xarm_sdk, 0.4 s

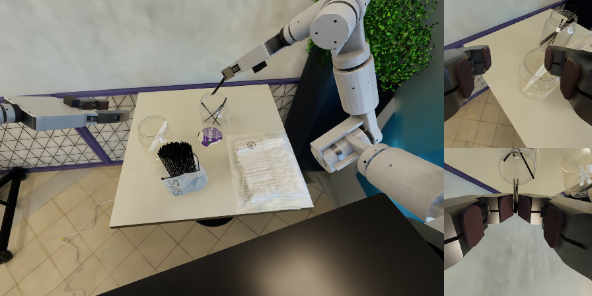R 707 -260 363, 64 32 -70, -45 89 1, 16. L 733 167 283, 51 -62 -59, -78 -63 -1, 100. Base. Head -19 55. Camera 57 -21 820, 57 -19 -80, -32 -95 0
right.set_servo_cartesian([707.2, -259.7, 362.7, 179.5, 45.4, -153.9])
right.set_gripper_position(139)
left.set_servo_cartesian([733.2, 167.4, 283.1, -179.1, -54.0, -51.6])
left.set_gripper_position(833)
base.move(0.0, 0.0, 0.0)
head.move(-18.8, 55.3)

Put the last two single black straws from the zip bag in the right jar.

right.set_servo_cartesian([716.6, -257.6, 340.5, 180.1, 43.6, -154.5])
left.set_servo_cartesian([733.2, 167.2, 283.0, -179.1, -53.9, -51.7])
left.set_gripper_position(830)
base.move(0.0, 0.0, -0.1)
head.move(-18.7, 55.1)
